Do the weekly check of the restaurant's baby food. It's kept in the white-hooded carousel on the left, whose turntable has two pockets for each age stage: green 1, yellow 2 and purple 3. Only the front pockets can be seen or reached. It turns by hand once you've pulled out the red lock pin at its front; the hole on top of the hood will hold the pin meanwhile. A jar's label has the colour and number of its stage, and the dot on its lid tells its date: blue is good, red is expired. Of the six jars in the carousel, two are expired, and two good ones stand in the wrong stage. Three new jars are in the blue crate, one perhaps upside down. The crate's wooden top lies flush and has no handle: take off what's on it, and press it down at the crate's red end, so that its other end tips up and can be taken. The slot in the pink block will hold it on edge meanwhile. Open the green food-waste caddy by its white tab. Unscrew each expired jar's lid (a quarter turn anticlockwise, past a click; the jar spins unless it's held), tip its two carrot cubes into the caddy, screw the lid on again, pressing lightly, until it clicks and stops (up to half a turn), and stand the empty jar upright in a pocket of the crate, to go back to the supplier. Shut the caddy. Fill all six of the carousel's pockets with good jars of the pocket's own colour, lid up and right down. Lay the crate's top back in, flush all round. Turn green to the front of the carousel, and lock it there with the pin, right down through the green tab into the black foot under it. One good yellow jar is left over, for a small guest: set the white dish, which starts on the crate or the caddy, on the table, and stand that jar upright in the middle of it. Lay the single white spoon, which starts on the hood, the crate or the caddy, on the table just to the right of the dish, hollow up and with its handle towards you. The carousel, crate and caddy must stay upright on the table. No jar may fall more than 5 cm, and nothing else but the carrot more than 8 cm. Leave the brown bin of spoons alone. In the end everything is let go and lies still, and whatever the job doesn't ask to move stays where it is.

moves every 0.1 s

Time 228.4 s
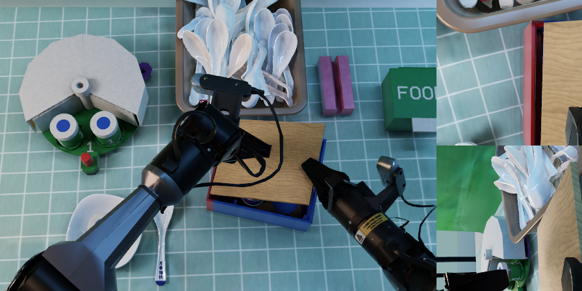C570 R539720324445534576536592485005 L507720330510596528597496478000

R502505496
R501508498
R501513498
R502512499
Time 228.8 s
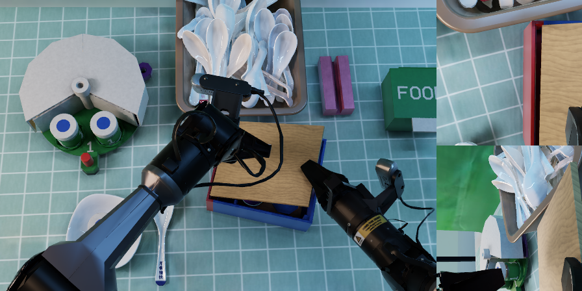C570 R539722324445534576536592485005 L507720330510596528597496478000

R503508502
R502509501500499500496 L501509499
R502511500501499500496 L501517499
R502513499504498499496 L502525499
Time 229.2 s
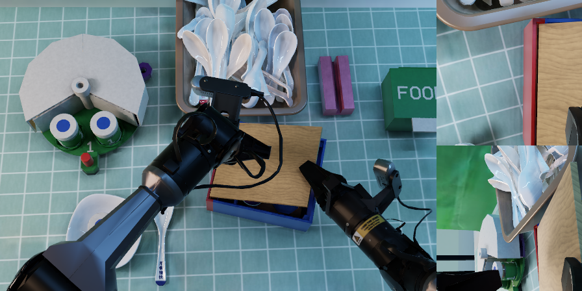C570 R539725324444533576536592486005 L507722329510596527598496478000

R503514498506498498496 L502530499
R503513497505498498496 L502531500
R502510497503499499496 L502530500
R502507497 L502526500
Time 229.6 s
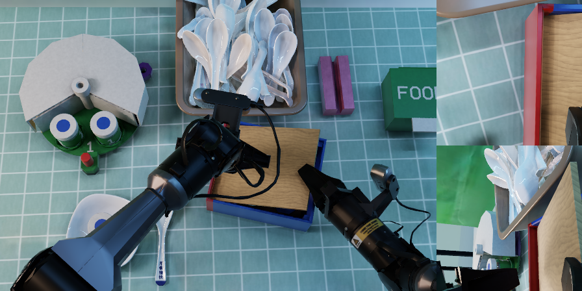C570 R539728324443530576537592492005 L507732329510596526598495479000

R502504497 L501523500502500499500
R502503497 L501514501
R502503497 L500508501
R502503497 L500503501
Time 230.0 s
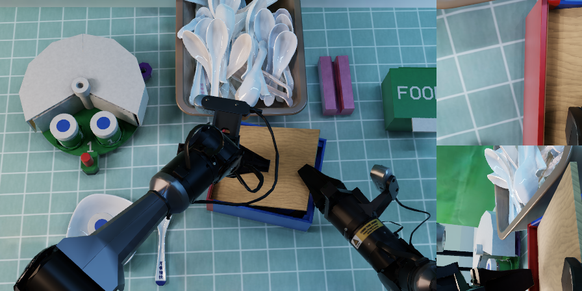C570 R539728324443529577537592493005 L508736329511596527598494479000

R502503497 L499502500
R502503498 L499502500
R501502499 L499502500
R501502499
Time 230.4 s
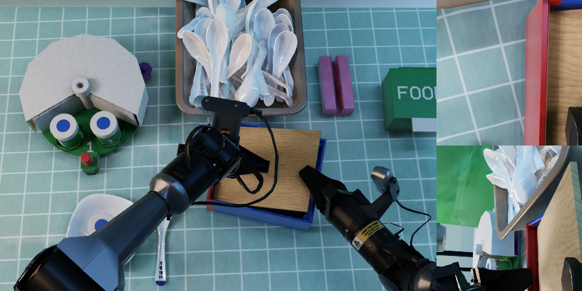C570 R539729324443529577537592492005 L507736329511595528598495479000

hold
hold
hold
hold
L500504501
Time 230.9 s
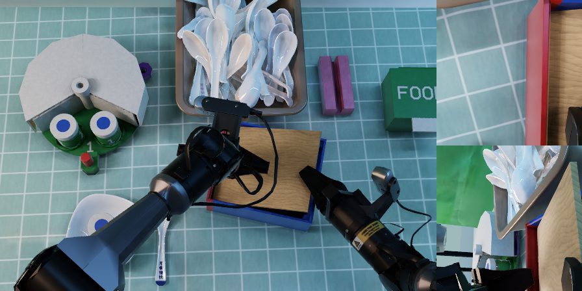C570 R539729324443529577537592492005 L507737329511595528598495479000

L500509501
L500512501
L500514501
L500511501
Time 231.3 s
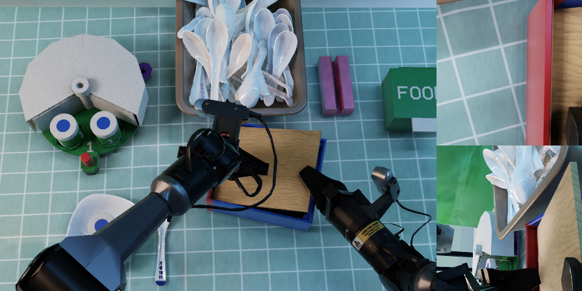C570 R539729324443529577537592492005 L508739329511595529597495478000

L500507501
R500501500500500500528 L499504500
R500501500500500500528 L499503500
R500500500500500500519 L499503500
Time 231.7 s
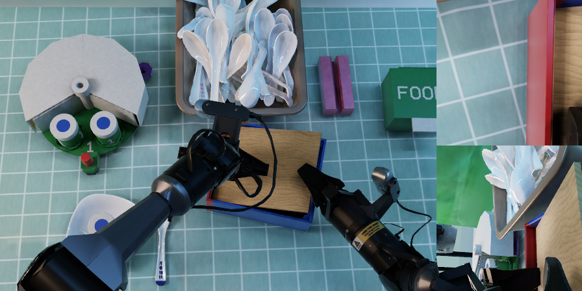C570 R540729324443529577537592492030 L508740329511595529597495478000

L499503500
L499503500
L499502500
L499502500
R508496488 L499502500
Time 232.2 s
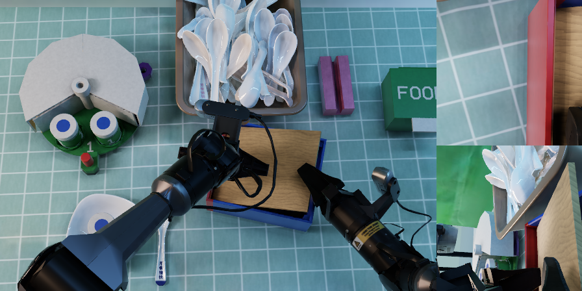C570 R540729323443530577537592492031 L508740329511595529597495478000

R516491476
R521482469500500500517
R520475468499499500516
R515480475499499499507 L499497500
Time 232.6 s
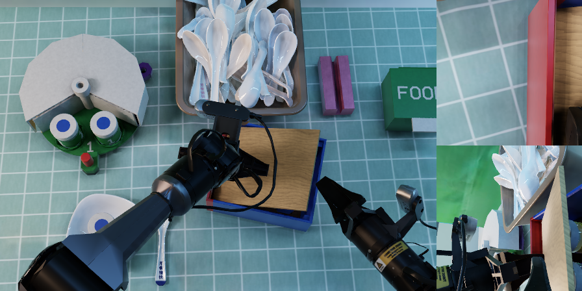C570 R547722315443528577536593493047 L508740329511595529597495478000

R510487482 L500494500
R505495490 L500492500
R502498495 L500489500
R501501498 L499477499
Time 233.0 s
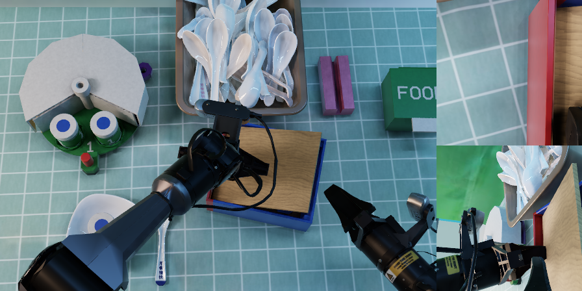C570 R548719312443529577537593493047 L507740329511595528598495479000

R501501499 L499466499
L500453499500501500540
L500445499501501500540
L501451499501501499536
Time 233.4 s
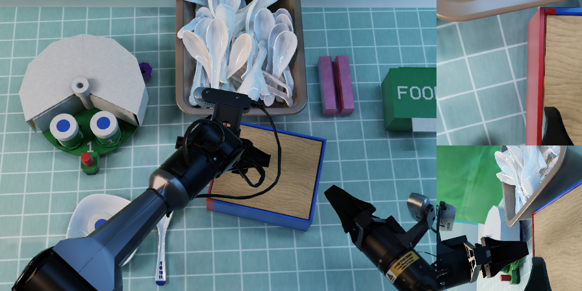C570 R549720311443529577537592492047 L507728329509596528598497479037

L501460498501501498517
L502475497500501498505
L502484498
L502488499
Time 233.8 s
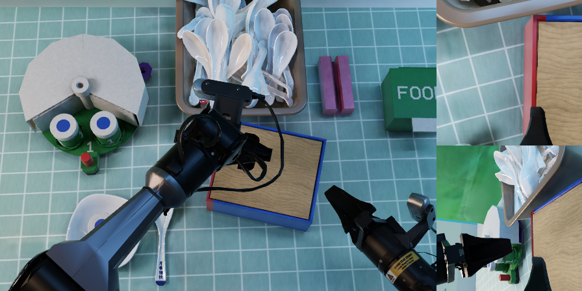C570 R549720311443530577538592492047 L507723329509596527598497479047

L502488499
L502489499
L502489499
L501490500
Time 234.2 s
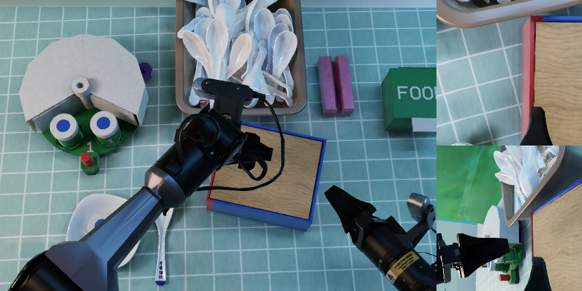C570 R549720311443530577538592492047 L507722329510596528598496478047

L501493500
L500496500
hold
hold
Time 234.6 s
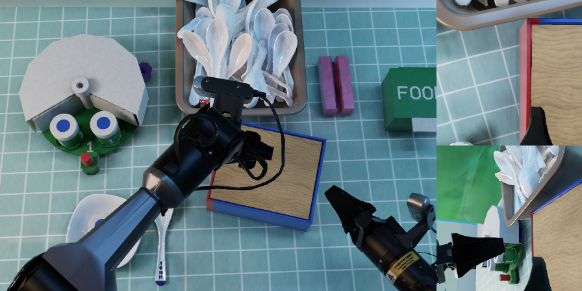C570 R549720311443530577538592492047 L507720329511595528597495478047

hold
hold
hold
hold
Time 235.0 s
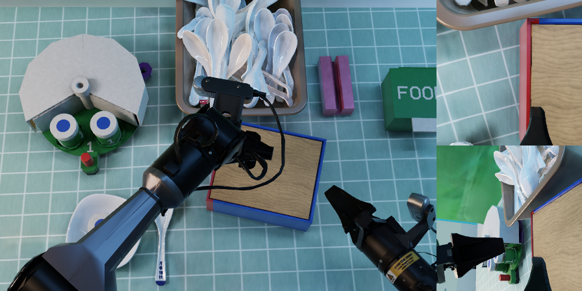C570 R549720311443530577538592492047 L507720329511595528597495478047

hold
hold
hold
hold
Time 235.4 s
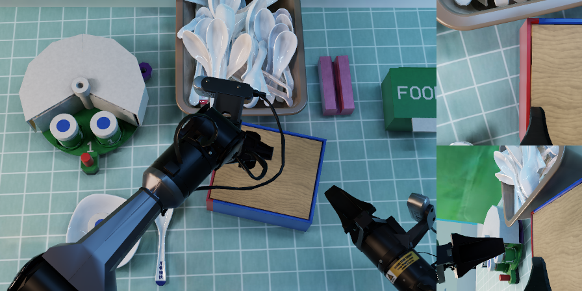C570 R549720311443530577538592492047 L507720329511595528597495478047

hold
hold
hold
hold
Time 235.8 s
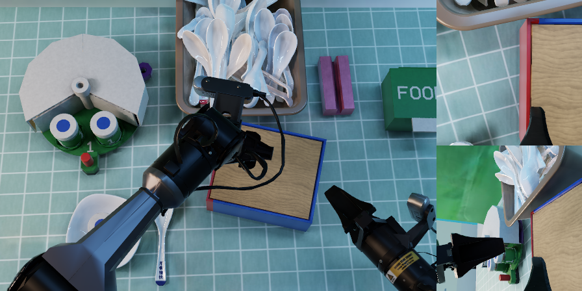C570 R549720311443530577538592492047 L507720329511595528597495478047

done
